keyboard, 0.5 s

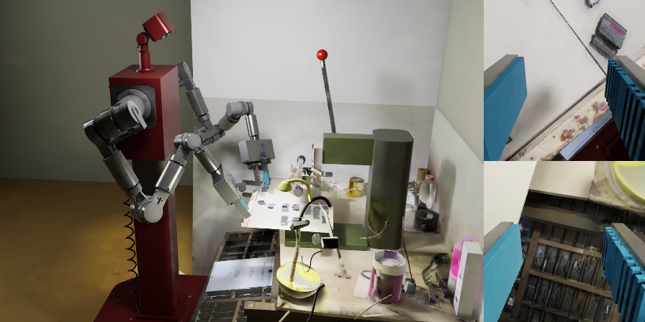R 12 746 1562, 55 83 6, 10 1 -99, 41. L 82 770 1876, 18 89 -43, -74 -17 -66, 41. Camera 837, 0 34 94, 100 0 0

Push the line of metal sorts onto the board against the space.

R> x1 L> a1 r3 s3 q2 x1
